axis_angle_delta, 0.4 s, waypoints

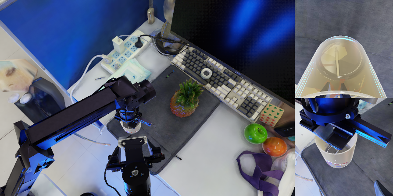R 372 104 148, 56 60 -57, 74 -68 0, 87. L 431 181 84, -5 0 -100, 21 -98 -1, 11. Camera 320 15 773, 30 23 -92, 61 -79 1

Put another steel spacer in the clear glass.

right position: 0.0 0.0 0.1; rotation: -0.40 0.57 0.72 0.4; gripper: 8.8
left position: 0.2 0.7 4.9; rotation: 0.21 -0.96 -0.20 7.4; gripper: 1.2
